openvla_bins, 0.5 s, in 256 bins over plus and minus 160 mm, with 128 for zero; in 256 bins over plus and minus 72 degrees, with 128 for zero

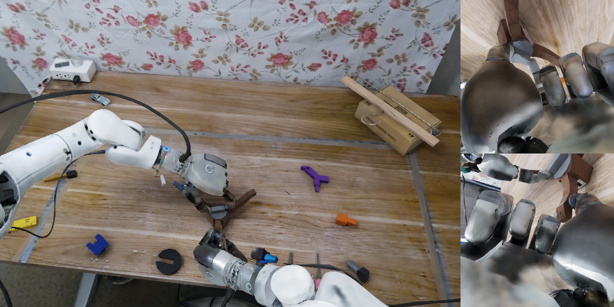R -31 216 874, -1 -14 99, 100 -2 1, 15, tips 33 -146 241, 32 -170 241, 29 -143 144, 51 -138 138, 63 -148 117. L -34 139 921, 11 61 78, 98 -22 3, 32, tips -44 149 230, -43 192 230, -14 157 133, 6 159 130, 23 168 117. Camera 891, 0 -60 -80

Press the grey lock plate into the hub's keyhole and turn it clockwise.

129 128 128 128 128 128 39 128 128 128 128 128 128 128 128 128 128 128 128 128 128 128 129 128 128 128 145 150 0 128 128 128 128 128 128 128 128 128 128 128 128 128 128 128
